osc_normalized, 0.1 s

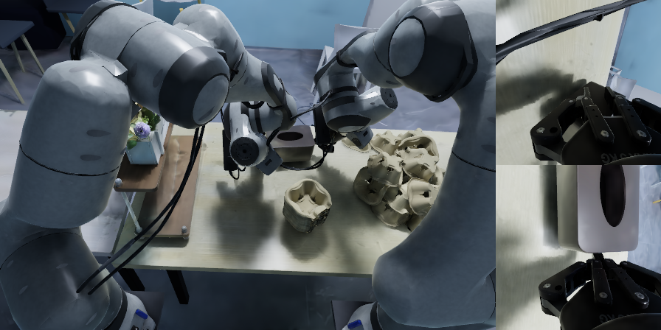R 594 -215 65, 41 33 -85, 88 10 46, 2. L 573 -32 60, 75 -16 -64, 66 8 75, 29. Camera -182 14 780, 67 0 -74, 4 -100 3

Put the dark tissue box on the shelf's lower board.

[-0.002, 0.000, 0.012, 0.008, -0.006, 0.002, 0.95, 0.001, 0.000, 0.011, 0.000, 0.000, 0.000, 0.33]
